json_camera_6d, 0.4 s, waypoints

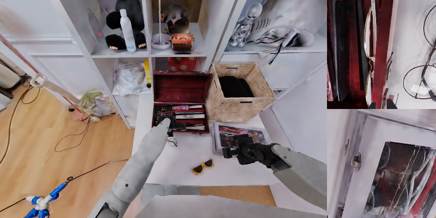R 363 193 619, 2 22 98, -14 -97 22, 80. L 16 122 741, 1 30 95, 5 95 -30, 8. Base. Head 0 58. Camera 804, 0 -53 -85
{"right": {"position": [0.363, 0.193, 0.619], "rotation": [-0.990, 0.141, -0.008, -0.140, -0.966, 0.216], "gripper": 0.080}, "left": {"position": [0.016, 0.122, 0.741], "rotation": [0.998, -0.055, 0.005, 0.054, 0.953, -0.298], "gripper": 0.008}, "base": [0.000, 0.000, 0.000], "head": [0.000, 1.005]}

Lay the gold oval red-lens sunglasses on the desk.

{"right": {"position": [0.363, 0.193, 0.619], "rotation": [-0.990, 0.141, -0.008, -0.139, -0.966, 0.217], "gripper": 0.079}, "left": {"position": [0.029, 0.106, 0.766], "rotation": [1.000, 0.000, 0.000, 0.000, 0.912, -0.410], "gripper": 0.022}, "base": [0.000, 0.000, 0.000], "head": [0.000, 1.005]}
